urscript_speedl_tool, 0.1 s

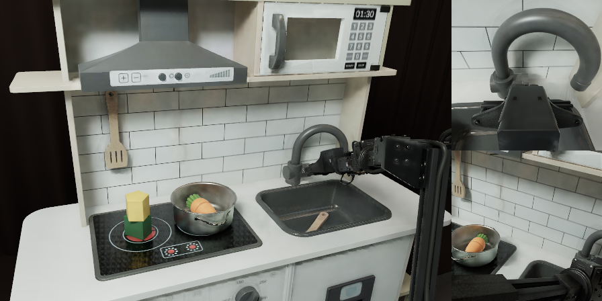R 214 353 778, -27 48 83, 95 -1 32, 8. Camera 455, 1 38 93, 100 -3 0

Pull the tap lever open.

speedl(in_tool([0.014, 0.004, -0.002, -0.05, 0.06, 0.01]), a=5)
rq_move(228)
